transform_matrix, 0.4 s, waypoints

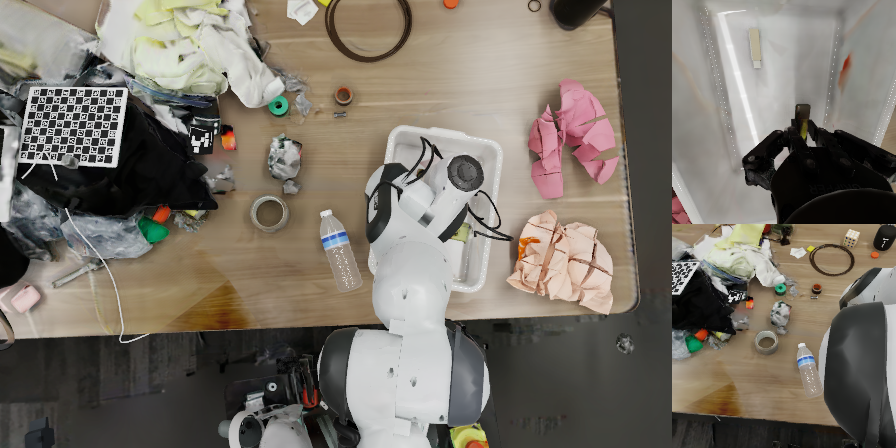R 572 -148 50, 1 9 -100, 24 97 9, 25. Camera 404 61 1352, 10 -1 -100, -9 -100 0
matrix: -0.970 0.242 0.013 0.572 0.243 0.966 0.089 -0.148 0.009 0.089 -0.996 0.050; gripper: 0.025

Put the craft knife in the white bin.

matrix: -0.970 0.242 0.026 0.585 0.244 0.966 0.089 -0.153 -0.003 0.093 -0.996 0.031; gripper: 0.000
